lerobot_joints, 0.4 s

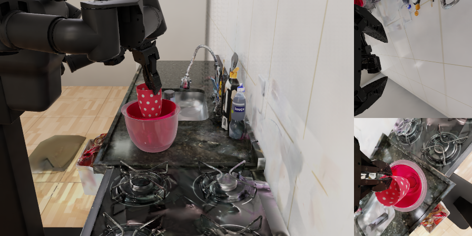R joints -95 -29 87 -107 18 -47 79, 373 11 355, 20 13 -97, -60 80 -2, 4. L joints 25 23 47 -117 129 62 -19, 342 295 523, 66 -60 45, -50 10 86, 94. Camera 457 -1094 747, -1 91 -41, 100 1 0
{"right_j1.pos": -94.7, "right_j2.pos": -28.6, "right_j3.pos": 87.0, "right_j4.pos": -107.5, "right_j5.pos": 17.6, "right_j6.pos": -47.0, "right_j7.pos": 78.7, "right_grip.pos": 5, "left_j1.pos": 25.3, "left_j2.pos": 22.6, "left_j3.pos": 47.3, "left_j4.pos": -117.5, "left_j5.pos": 129.5, "left_j6.pos": 62.4, "left_j7.pos": -18.5, "left_grip.pos": 100}

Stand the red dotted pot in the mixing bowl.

{"right_j1.pos": -91.6, "right_j2.pos": -28.8, "right_j3.pos": 87.9, "right_j4.pos": -107.9, "right_j5.pos": 22.0, "right_j6.pos": -46.5, "right_j7.pos": 76.8, "right_grip.pos": 0, "left_j1.pos": 25.3, "left_j2.pos": 22.6, "left_j3.pos": 47.3, "left_j4.pos": -117.5, "left_j5.pos": 129.5, "left_j6.pos": 62.4, "left_j7.pos": -18.5, "left_grip.pos": 100}
